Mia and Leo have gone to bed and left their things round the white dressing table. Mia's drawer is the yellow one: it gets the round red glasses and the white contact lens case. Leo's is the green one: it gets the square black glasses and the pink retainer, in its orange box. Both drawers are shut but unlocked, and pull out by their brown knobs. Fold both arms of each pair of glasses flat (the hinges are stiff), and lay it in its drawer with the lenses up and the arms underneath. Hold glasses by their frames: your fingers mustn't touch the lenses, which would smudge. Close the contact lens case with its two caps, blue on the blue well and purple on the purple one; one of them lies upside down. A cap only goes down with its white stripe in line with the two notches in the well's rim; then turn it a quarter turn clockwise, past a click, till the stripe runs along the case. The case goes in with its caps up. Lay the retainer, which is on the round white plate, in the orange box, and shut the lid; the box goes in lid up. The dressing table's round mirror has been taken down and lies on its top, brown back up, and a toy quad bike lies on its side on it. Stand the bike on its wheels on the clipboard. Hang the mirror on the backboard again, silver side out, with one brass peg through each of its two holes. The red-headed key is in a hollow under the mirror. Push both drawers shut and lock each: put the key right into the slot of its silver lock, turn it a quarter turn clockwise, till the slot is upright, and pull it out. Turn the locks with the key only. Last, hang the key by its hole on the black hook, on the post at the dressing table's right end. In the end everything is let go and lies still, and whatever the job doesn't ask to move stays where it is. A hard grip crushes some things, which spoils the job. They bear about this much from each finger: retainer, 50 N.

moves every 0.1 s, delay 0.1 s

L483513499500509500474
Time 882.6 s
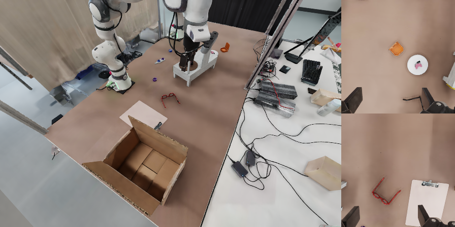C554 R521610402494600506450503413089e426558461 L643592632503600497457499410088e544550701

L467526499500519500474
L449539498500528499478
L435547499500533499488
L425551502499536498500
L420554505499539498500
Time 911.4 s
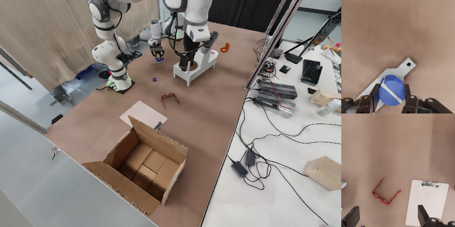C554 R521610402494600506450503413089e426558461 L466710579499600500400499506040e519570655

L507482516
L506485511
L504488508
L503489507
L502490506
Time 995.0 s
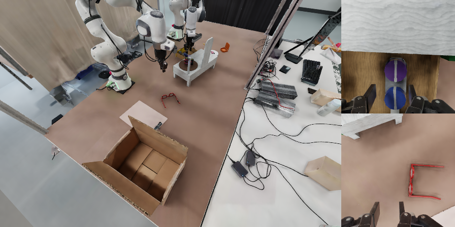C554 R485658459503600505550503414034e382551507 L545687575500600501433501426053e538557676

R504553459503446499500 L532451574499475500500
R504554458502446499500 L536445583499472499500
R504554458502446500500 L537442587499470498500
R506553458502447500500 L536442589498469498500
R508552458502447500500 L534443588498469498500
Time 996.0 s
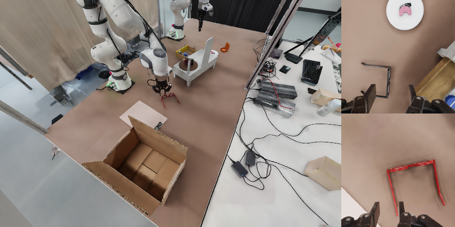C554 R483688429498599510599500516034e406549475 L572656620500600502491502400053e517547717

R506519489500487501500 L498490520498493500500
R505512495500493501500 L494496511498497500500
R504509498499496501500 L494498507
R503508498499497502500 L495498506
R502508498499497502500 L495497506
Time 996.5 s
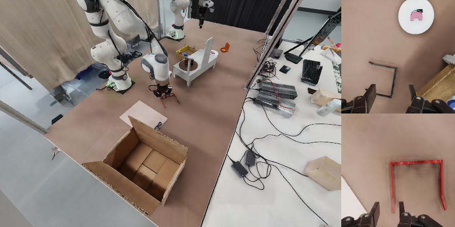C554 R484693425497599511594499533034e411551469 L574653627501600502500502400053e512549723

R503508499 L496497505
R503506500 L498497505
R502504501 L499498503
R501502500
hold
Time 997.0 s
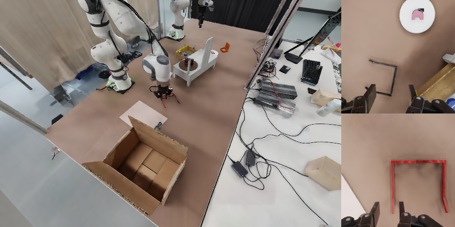C554 R485695424496599511593500536034e413551467 L573652628500600500502500400053e510549725

hold
hold
R499498501
R499498501
hold
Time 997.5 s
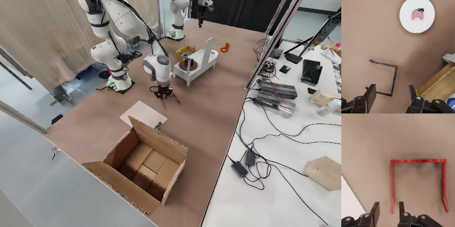C554 R485695424495599511594501535034e413552467 L573652628501600500501500400053e509549725

hold
hold
hold
hold
hold
L501499498
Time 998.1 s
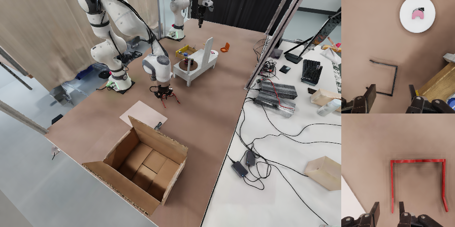C554 R485695424495599510594501535034e413552467 L573652628500600500500500400053e510549725

L501498498
L501498498
R498500501
R498501502
R498501502
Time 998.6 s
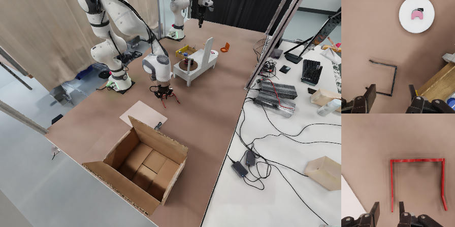C554 R485695424496599510594500535034e413551467 L573652628500600500500500400053e510549725

R498501502
R498501501
R496514510
R494528518
R493539524
R494546526
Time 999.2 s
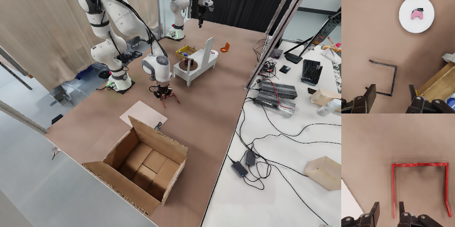C554 R483698427495599510594501535034e414552467 L573652628500600500500500400053e510549725

R497545520
R500541513
R504535506
R506532501
R507523500
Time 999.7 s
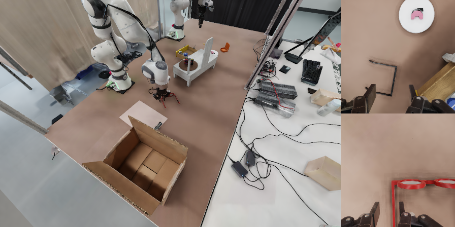C554 R480711434495599510593502536034e419554463 L573652628500600500500500400053e510549725

R507516498
R507510497
R508506496
R508506496
R508506496
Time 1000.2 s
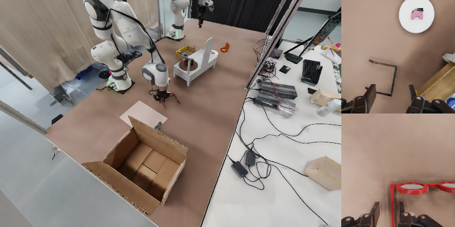C554 R480714434495599510593501536034e421556461 L573652628500600500500500400053e510549725

R507506497500500499466
R505505497501500499466
R503504498501500500469
R501502499500500500479
R500500499500500500489
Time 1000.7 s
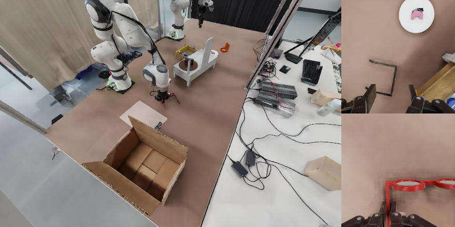C554 R482716434496599510594500535008e423557459 L573652628500600500500500400053e510549725

hold
R498499499
R498499499
hold
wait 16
R499484501 L487493483494501501515
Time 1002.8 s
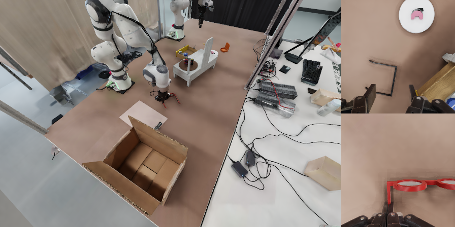C554 R482716433496599510594500535004e422557460 L573652628500600500500500400053e510549725

R499469501 L475485466488502501515
R500453505501500500496 L462477448481504501512
R501442509502501500496 L454472438477506500500
R502431518504503500496 L451469434475507499500
R503425524506504500496 L450469434475507499500
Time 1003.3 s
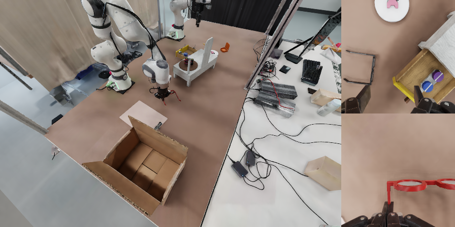C554 R483705433495599510594501535004e416553466 L562645613497598482499482402068e509550727

R504420529507504500496 L451471435474506499500
R506418530507504500496 L452472436474506499500
R509418531508504500496 L453473437475506499500
R512418532508505499496 L453475437475506500500
R515421537509505499496 L457479441477505500500
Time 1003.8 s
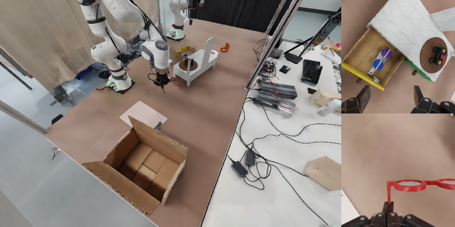C554 R483680440494599515595501531004e402547482 L545633590493588454493453412068e510550730

R517423542510506499496 L461483443480505500500
R520428550511507500496 L469487452484504499500
R522433557511508500496 L475489457486504499500
R525441565512508500496 L485494470491503499500
R526448570513508501496 L493498481495502499500
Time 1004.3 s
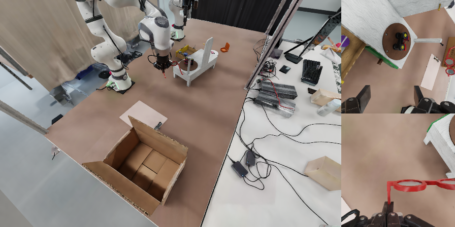C554 R487652454496597525597498523004e390547493 L529624571489573433490432428068e515548725

R527457576514508501496 L499500489
R528464578514508501496 L501500493
R529473581514509501496 L501500495
R528479583514509501496 L501500495
R528484584514508501496e503499493 L500501496
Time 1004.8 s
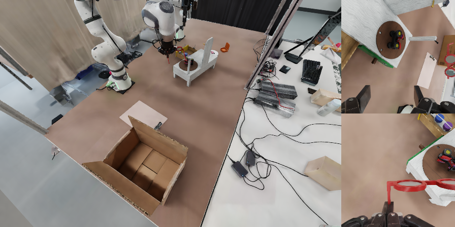C554 R495640480499593538599496513004e387548497 L528624568488571431489430430068e516548723

R528487584513508501496e505498491 L500501497
R530490584513509501496 L500501498
R532494584514509501496
R533498583514509501496
R533501583515509501496
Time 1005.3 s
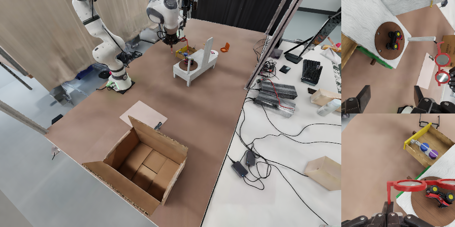C554 R502637510502587549600496504004e386548497 L528624567488571430488429430068e517548721

R533503583515510502496
R533505583515510502496
R532509581516510502496
R531513579517510502496
R527512567515509502496
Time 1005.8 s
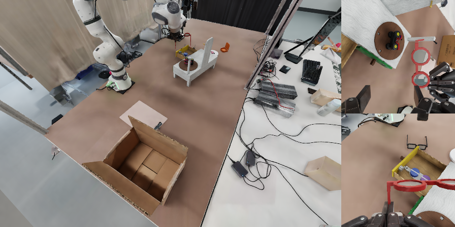C554 R510641537507579560600497492004e392547495 L528624567488571430488429430068e517548721

R524511555514508503496
R519505537510506503496
R516499525508505502496
R515493517506503501496
R513490515505503500496
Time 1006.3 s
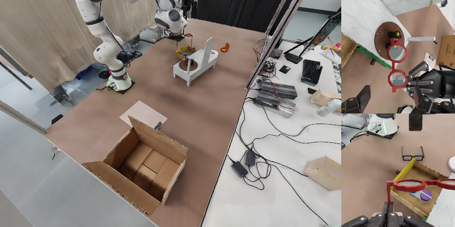C554 R514647550510574567599499486004e400548493 L528624567488571430488429430068e517548721

R512490515505502500496
R511490515505502501496
R509493513504501501496
R507496508503501501496
R505499504
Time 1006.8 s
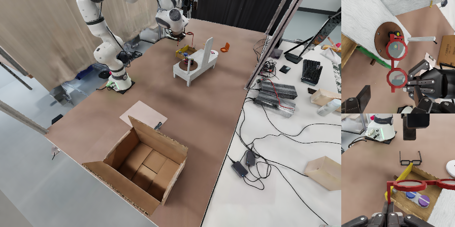C554 R517644553511571569599500484004e401548493 L528624567488571430488429430068e517548721

R502501501
hold
hold
hold
R499499499
